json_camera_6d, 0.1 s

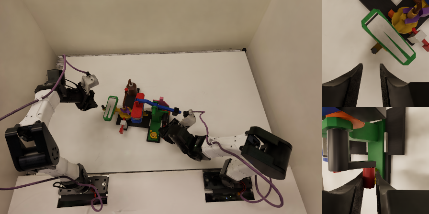R 8 107 952, -39 -40 83, 71 44 55, 16. L -305 -21 947, 61 -1 80, 59 67 -44, 29. Camera 945, -1 -51 -86
{"right": {"position": [0.008, 0.107, 0.952], "rotation": [0.585, -0.803, -0.112, 0.709, 0.440, 0.551], "gripper": 0.016}, "left": {"position": [-0.305, -0.021, 0.947], "rotation": [0.530, -0.738, -0.418, 0.593, 0.675, -0.440], "gripper": 0.029}}

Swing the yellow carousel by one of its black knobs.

{"right": {"position": [0.009, 0.107, 0.952], "rotation": [0.585, -0.803, -0.112, 0.710, 0.440, 0.551], "gripper": 0.014}, "left": {"position": [-0.304, -0.008, 0.961], "rotation": [0.590, -0.688, -0.423, 0.538, 0.726, -0.428], "gripper": 0.028}}
